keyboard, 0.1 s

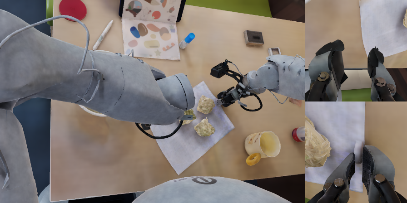R 569 819 274, -17 98 -13, 80 21 57, 8. L 250 699 163, 23 97 6, 90 -24 36, 28. Camera 836, 33 90 27, 94 -34 0

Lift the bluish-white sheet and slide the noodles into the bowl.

R> d1 s1 x8 L> d4 f3 s4 x1
